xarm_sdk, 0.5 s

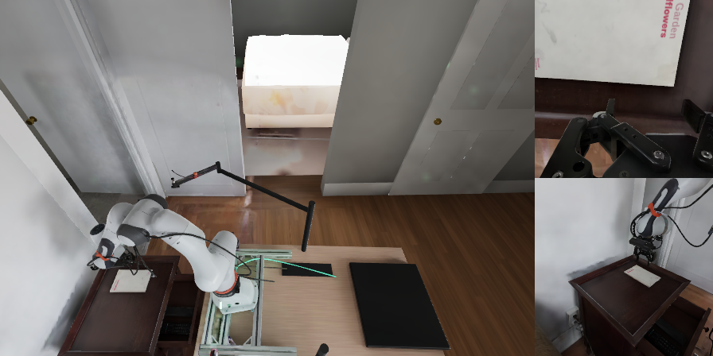R 606 -174 270, -1 0 -100, 100 9 -1, 83. Camera -218 537 1647, 2 -72 -69, -100 -3 0
arm.set_servo_cartesian([605.6, -174.1, 269.9, -179.5, -0.2, 95.4])
arm.set_gripper_position(804)

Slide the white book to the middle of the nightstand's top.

arm.set_servo_cartesian([607.9, -173.7, 253.6, -179.7, -0.2, 95.1])
arm.set_gripper_position(799)
